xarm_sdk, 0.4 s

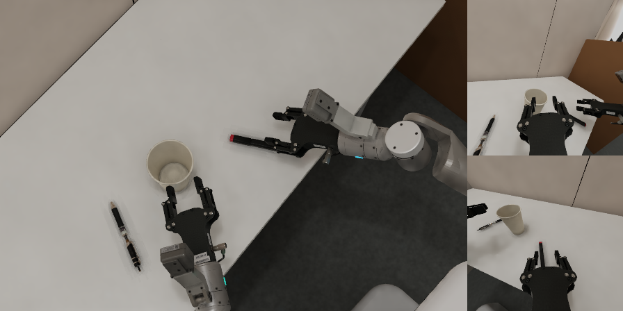R 472 -158 85, 78 39 -48, 45 -89 2, 43. L 495 49 149, 86 -52 -4, -48 -82 31, 45. Camera 225 207 1379, 20 -20 -96, -71 -71 0
right.set_servo_cartesian([471.5, -158.0, 84.8, 177.9, -61.0, 28.6])
right.set_gripper_position(510)
left.set_servo_cartesian([494.7, 49.2, 148.8, 96.6, -71.9, 52.6])
left.set_gripper_position(524)

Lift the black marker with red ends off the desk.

right.set_servo_cartesian([437.3, -170.0, 62.8, 179.1, -42.3, 32.0])
right.set_gripper_position(504)
left.set_servo_cartesian([439.1, 20.2, 149.7, 91.7, -48.5, 53.1])
left.set_gripper_position(513)
